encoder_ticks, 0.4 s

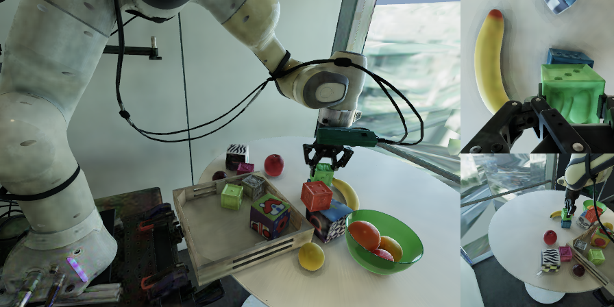R joints 8 34 -10 -98 8 132 -65, 675 -12 95, 1 0 -100, -87 49 -1, 49. Camera 188 -454 480, 33 82 -48, 93 -36 2
2140,2432,1929,932,2141,3547,1306,49

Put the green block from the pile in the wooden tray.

2178,2192,1869,731,2099,3502,1497,9
